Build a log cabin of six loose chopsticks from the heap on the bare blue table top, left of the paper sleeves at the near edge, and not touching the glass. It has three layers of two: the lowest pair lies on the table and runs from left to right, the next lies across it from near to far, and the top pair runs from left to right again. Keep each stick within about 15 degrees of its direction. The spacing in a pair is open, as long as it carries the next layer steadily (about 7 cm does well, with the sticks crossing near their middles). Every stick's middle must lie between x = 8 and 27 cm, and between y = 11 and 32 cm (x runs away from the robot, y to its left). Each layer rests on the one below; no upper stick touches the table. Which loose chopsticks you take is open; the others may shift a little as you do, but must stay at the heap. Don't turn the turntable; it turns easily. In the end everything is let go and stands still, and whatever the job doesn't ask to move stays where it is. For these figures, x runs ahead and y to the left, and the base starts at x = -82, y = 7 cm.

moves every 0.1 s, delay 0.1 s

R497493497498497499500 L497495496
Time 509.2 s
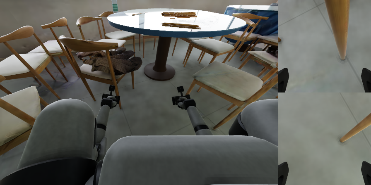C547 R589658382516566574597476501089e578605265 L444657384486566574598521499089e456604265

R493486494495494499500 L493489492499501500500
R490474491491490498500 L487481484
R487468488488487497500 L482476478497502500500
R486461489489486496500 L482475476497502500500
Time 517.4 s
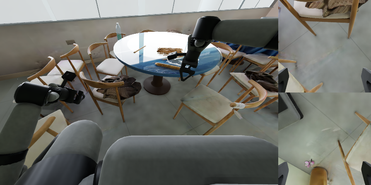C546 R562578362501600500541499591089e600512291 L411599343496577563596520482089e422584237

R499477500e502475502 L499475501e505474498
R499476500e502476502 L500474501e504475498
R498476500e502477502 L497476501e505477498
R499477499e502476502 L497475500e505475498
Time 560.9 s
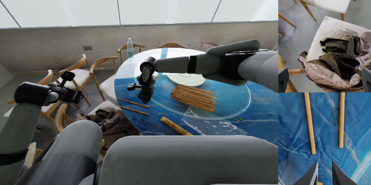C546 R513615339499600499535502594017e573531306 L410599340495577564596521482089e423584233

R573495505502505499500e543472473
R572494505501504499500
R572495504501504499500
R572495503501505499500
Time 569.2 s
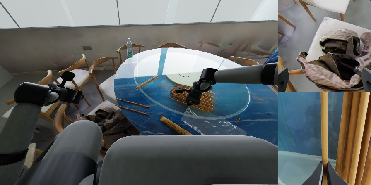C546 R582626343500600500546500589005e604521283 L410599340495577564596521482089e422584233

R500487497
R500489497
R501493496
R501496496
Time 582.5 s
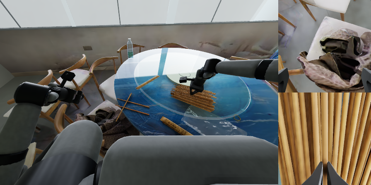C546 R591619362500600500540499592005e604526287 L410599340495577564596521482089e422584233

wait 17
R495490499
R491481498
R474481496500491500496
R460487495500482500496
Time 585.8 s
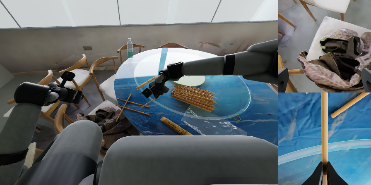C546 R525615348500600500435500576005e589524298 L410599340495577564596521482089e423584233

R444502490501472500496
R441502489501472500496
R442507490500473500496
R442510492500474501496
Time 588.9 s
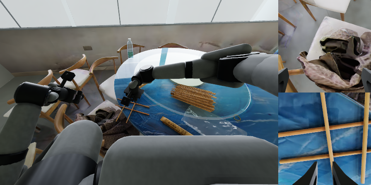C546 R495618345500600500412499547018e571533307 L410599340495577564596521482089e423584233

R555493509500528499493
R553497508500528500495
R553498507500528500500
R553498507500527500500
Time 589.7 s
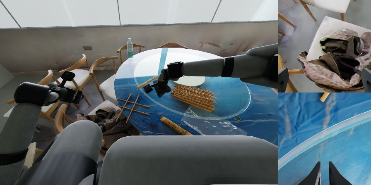C546 R536614352501600501470500595010e593527296 L410599340495577564596521482089e423584233

R553501504499528500500
R552501504499528500500
R552499506500528500500
R553500507500528500500
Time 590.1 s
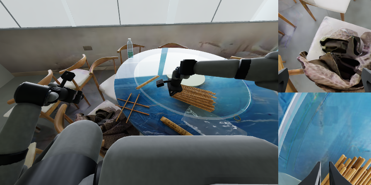C546 R555614355500600500507500600010e600528291 L410599340495577564596521482089e423584233

R556501506500529500500
R553502505500519500500
R550503503499508499500
R541506503
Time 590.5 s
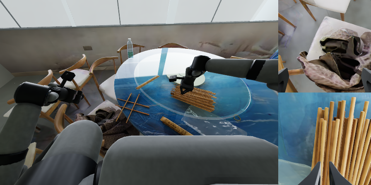C546 R575614358500600500537500593010e605529287 L410599340495577564596521482089e422584233

R534508504
R520512502
R510514500
R503509500
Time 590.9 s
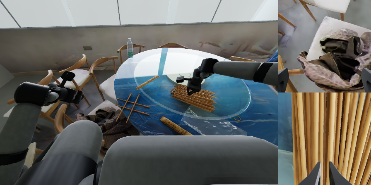C546 R585618359500600499538501592010e607530285 L410599340495577564596521482089e422584233

R503503501
R502498503
R502497503
R502497503
R502498502
R502498502
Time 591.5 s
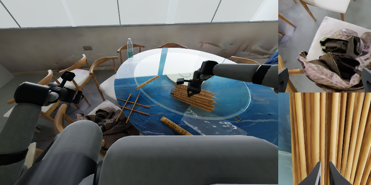C546 R586620358500600498539501592010e607531285 L410599340495577564596521482089e422584233

hold
hold
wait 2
R501500502
R502502504500501500500
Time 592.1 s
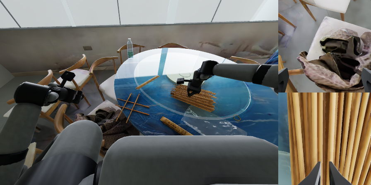C546 R587620359500600499539501592010e607531285 L410599340495577564596521482089e422584233

R501502504
R499504502
R498505500
R499504499
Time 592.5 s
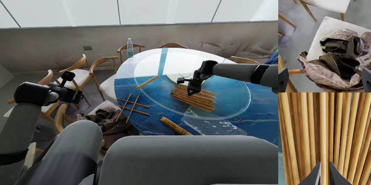C546 R588621361501600500540500592010e606532286 L410599340495577564596521482089e422584233

R498502499
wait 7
R499499499500501500500
R499500499
R499501499
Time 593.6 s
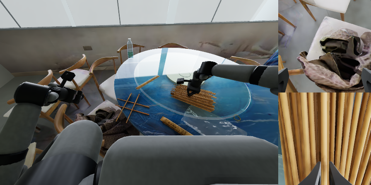C546 R587622361500600500540500592010e606532286 L410599340495577564596521482089e422584233

R499502498
R499502499
R499502499
R499502499
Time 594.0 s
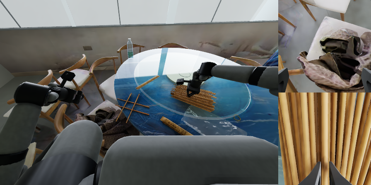C546 R587623361500600500540500592010e606533287 L410599340495577564596521482089e422584233

R500503499
R501503500
hold
hold
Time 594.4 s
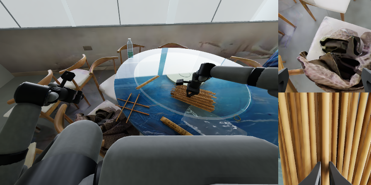C546 R587624361500600499540500592010e606534287 L410599340495577564596521482089e422584233

hold
hold
R500500499500501500491
R500500499500501500491
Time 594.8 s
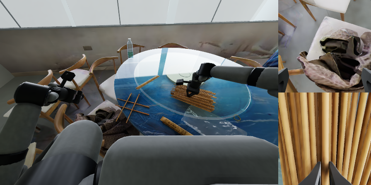C546 R587624361500600500540500592007e606534287 L410599340495577564596521482089e422584233

R500500498
hold
hold
R500497499
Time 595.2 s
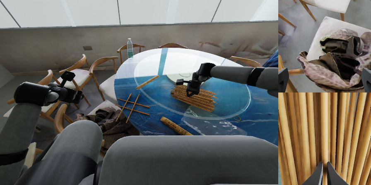C546 R587624361501600500540500592005e606534287 L410599340495577564596521482089e422584233

R500494499
R500490499
R499486500
R498485500
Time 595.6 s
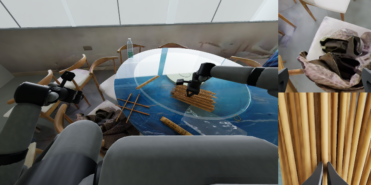C546 R587623361500600500541500591005e606534287 L410599340495577564596521482089e422584233

R500486501
R500491500
R500494499
R499495499
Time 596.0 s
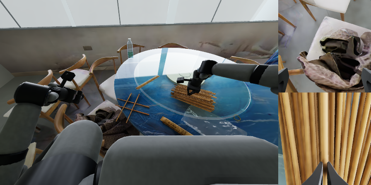C546 R587620361500600500541500591005e606532286 L410599340495577564596521482089e422584233

R499495499
R499495500
R499496500
R499496500
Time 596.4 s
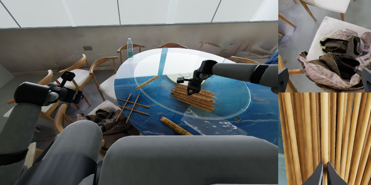C546 R587620361500600500541500591005e606532286 L410599340495577564596521482089e422584233

R500497500
R500498500
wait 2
R496490500
R493482500
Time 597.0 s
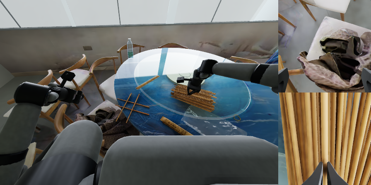C546 R587619361500600500541500591005e606531286 L410599340495577564596521482089e422584233

R476481501501499500496
R463487500501498500496
R446496498500497501496
R435500500501496501496
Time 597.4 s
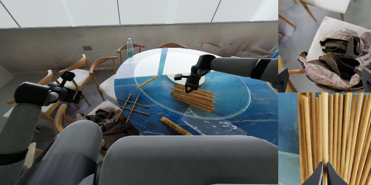C546 R578613360501600500541500591005e604529288 L410599340495577564596521482089e422584233

R431502499501496501496
R430502499500496501496
R430502499500496501496
R429502499501496501496
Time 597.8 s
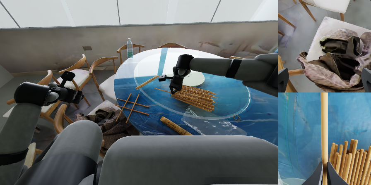C546 R553614358501600499537500593005e595534296 L410599340495577564596521482089e423584233

R430502499501497501496
R432503499500497500496
R431502499500497501496
R430501500501496501496
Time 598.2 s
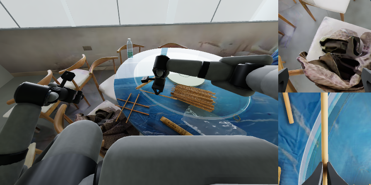C546 R527615356500600498534501594005e580540305 L410599340495577564596521482089e423584233

R431501500502497500496
R432501499502497500496
R435505498501497501496e443500506
R441508499e444498501
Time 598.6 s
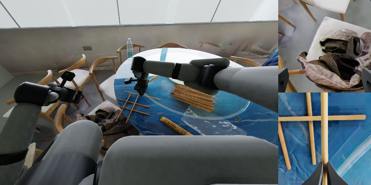C546 R501617356500600499531501595005e559545310 L410599340495577564596521482089e423584233

R456518499
R466525499
R481530498
R493529500
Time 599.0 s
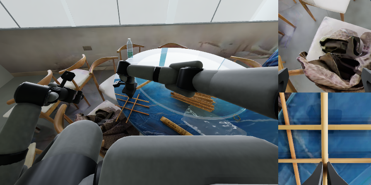C546 R485624354499600499530501595005e543547309 L410599340495577564596521482089e423584233

R498521502
R499516501
R497507501e495497499
R496502501e496495500
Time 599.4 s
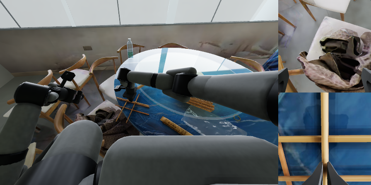C546 R486633355500600499530501595005e541551308 L410599340495577564596521482089e423584233

R498500500
R499499502
R499499502
R499499502
R499499501
hold
R499499501500499500514
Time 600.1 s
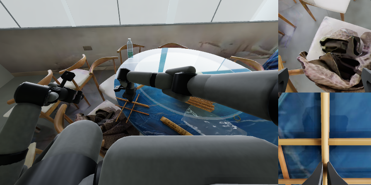C546 R485633355500600499530501595005e540550308 L410599340495577564596521482089e423584233

R499499500500499500514
R499499499500499500512
hold
hold
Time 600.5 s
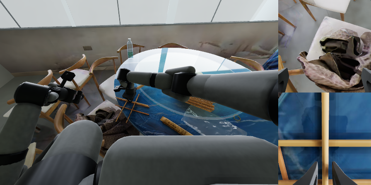C546 R485633355500600500529500596017e539550308 L410599340495577564596521482089e423584233

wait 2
R500488500
R500478500
R506464499
R514459499500502500500
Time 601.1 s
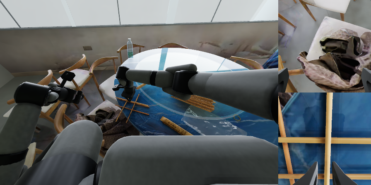C546 R484628354499600500528500596017e542548308 L410599340495577564596521482089e423584233

R537465498500505499500
R554474496500506499500e555485503
R570489495500506499500e564490497
R576496496500506498500
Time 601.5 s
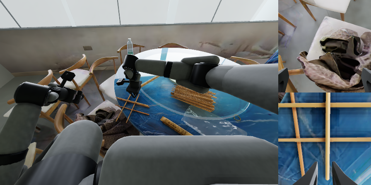C546 R496615352498600500531501595017e557543310 L410599340495577564596521482089e423584233

R574499494500506499500
R571499492500506499500
R570500491500507500500
R569499491500506500500e548473474
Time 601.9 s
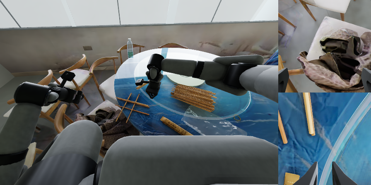C546 R524615349500600500537500593017e581539305 L410599340495577564596521482089e423584233

R569499491500506500500e542466471
R571494493501506499500
R568492495501506500500
R568495492500505500500
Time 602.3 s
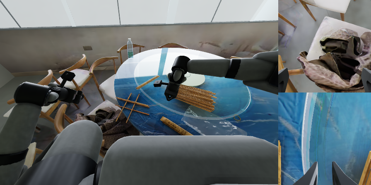C546 R551615346500600500544500590017e598530294 L410599340495577564596521482089e423584233

R565497492500505500500
R562496492501505499500
R552497494
R546501493
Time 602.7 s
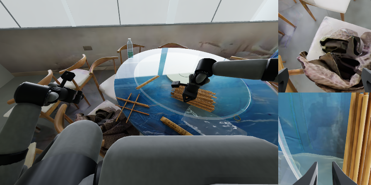C546 R575615343500600500549500587017e607522281 L410599340495577564596521482089e422584233

R535509495
R527514497
R515516499
R506517497
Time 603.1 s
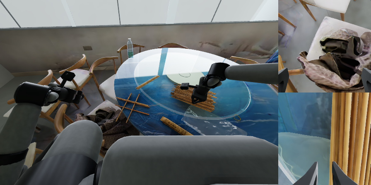C546 R587619342500600501549499587017e610521276 L410599340495577564596521482089e422584233

R502509500
R502503502
R501500503
R501499503
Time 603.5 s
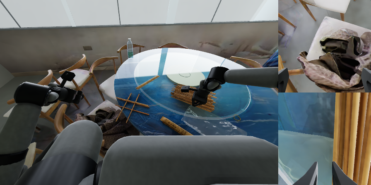C546 R588622340500600500550500587017e611523276 L410599340495577564596521482089e422584233

R501499503
R502499502
R501499502
hold
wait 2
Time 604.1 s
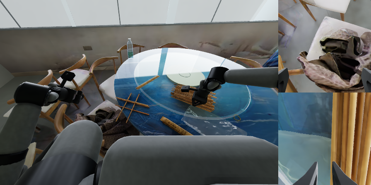C546 R589622341500600500550500587017e611523277 L410599340495577564596521482089e422584233

hold
R500502501
R501505502
R501506501
R501506502
R500504502
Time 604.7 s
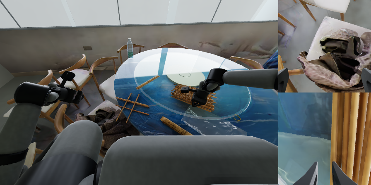C546 R589625341500600500550500587017e611524277 L410599340495577564596521482089e422584233

R500502501
R499503499
R499504498
R498503496
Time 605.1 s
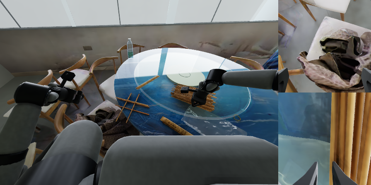C546 R589625342501600501550499587017e610525278 L410599340495577564596521482089e422584233

R497502495
R495502492
R496502490
R495502489
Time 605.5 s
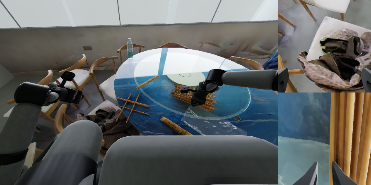C546 R589625343501600503549497587017e610525278 L410599340495577564596521482089e422584233

R495502488497500501500
R497499490497501501500
R498496492
R500496496
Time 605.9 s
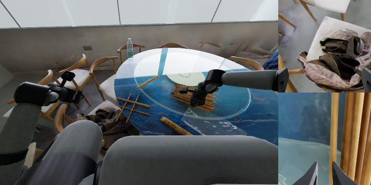C546 R588625342501600503549497587017e611525277 L410599340495577564596521482089e422584233

R502496498
R503497500
R503497502
R503497501
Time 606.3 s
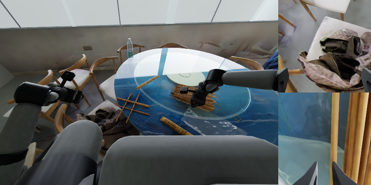C546 R588625341500600500549500587017e611524277 L410599340495577564596521482089e422584233

R502498500
R501498500
R500498499
R500498499
R500497499
R500498499
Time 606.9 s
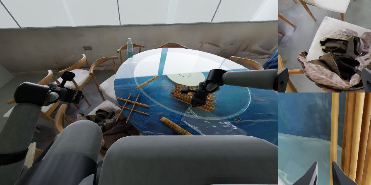C546 R589625341500600500550500587017e611524277 L410599340495577564596521482089e422584233

R500498500
R500498500
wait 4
R501499501
R502499503500499500500
R503500504
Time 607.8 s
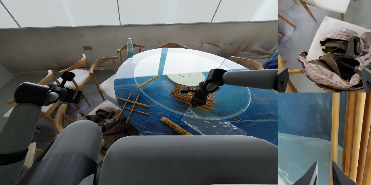C546 R589625341500600499550501587017e611524277 L410599340495577564596521482089e422584233

R502501505
R500502503
R500503502
R500503502
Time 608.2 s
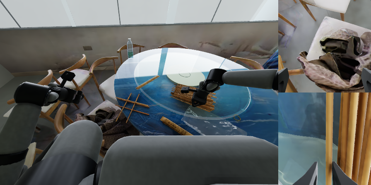C546 R590625342501600500549500587017e610524278 L410599340495577564596521482089e422584233

R499504502
R499504501
R499504501
R500502502
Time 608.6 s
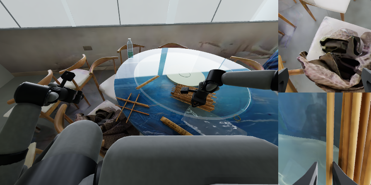C546 R589626341500600499549501587017e610525278 L410599340495577564596521482089e422584233

R500501503
R500500503
R500500503
R500500502
hold
